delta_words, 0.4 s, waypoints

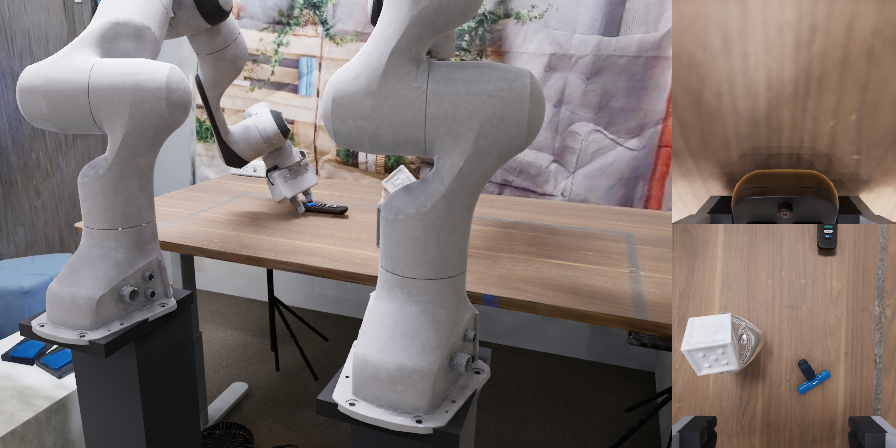R 203 132 1270, 0 100 0, 37 0 93, 68. L -80 397 1480, 46 87 -19, 38 0 93, 41. Camera 417, 0 29 96, 100 0 0

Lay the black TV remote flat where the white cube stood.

R right 0 tipaway 0 open 1 L right 3 down 4 away 3 ccw 1 close 41
